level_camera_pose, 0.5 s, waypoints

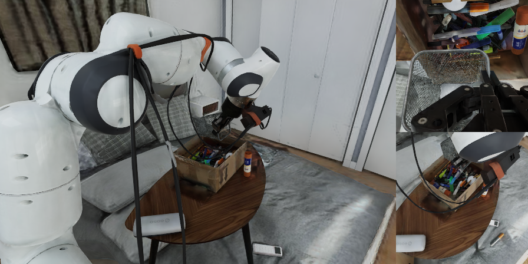R 48 402 778, -42 85 33, -63 -1 -77, 5. Camera 586, -2 46 89, 100 5 0
R512601445458585533437499423005

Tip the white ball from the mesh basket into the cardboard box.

R517588425512599496432505427000
